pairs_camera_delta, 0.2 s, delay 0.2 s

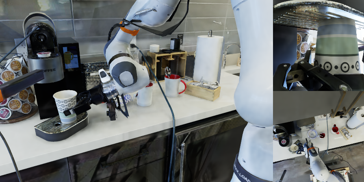R -275 68 798, -92 38 4, 12 37 -92, 88. Camera 451, 0 -93 -36

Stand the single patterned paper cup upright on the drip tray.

position x=+9 y=-1 z=+1 rotation rx=-0.1 ry=+0.1 rz=+0.0
